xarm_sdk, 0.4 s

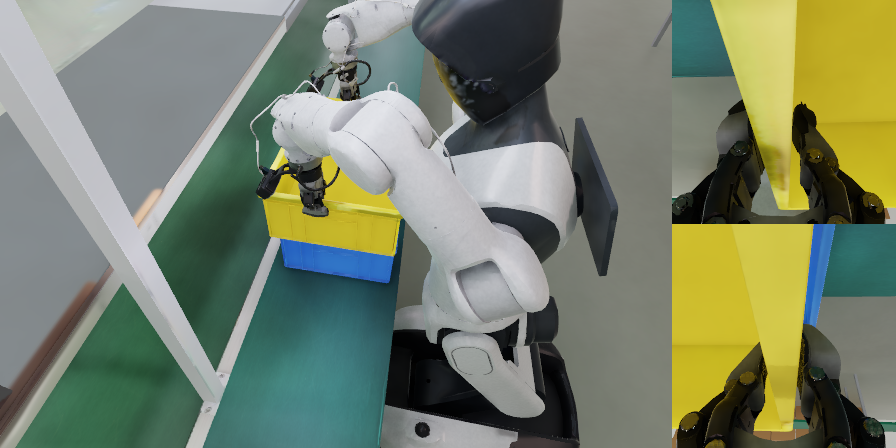R 343 -474 327, -16 1 -99, 0 -100 -1, 15. L 350 -24 331, -15 0 -99, -1 -100 0, 13. Camera 176 645 1042, 13 -66 -74, -98 -19 0
right.set_servo_cartesian([343.1, -474.3, 326.8, -179.2, 9.4, -0.1])
right.set_gripper_position(107)
left.set_servo_cartesian([349.9, -23.8, 330.6, 179.9, 8.5, -0.4])
left.set_gripper_position(94)

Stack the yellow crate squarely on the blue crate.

right.set_servo_cartesian([344.9, -506.7, 327.2, -180.0, 9.2, -0.1])
right.set_gripper_position(0)
left.set_servo_cartesian([347.0, -55.1, 328.1, 179.7, 8.9, -0.5])
left.set_gripper_position(0)
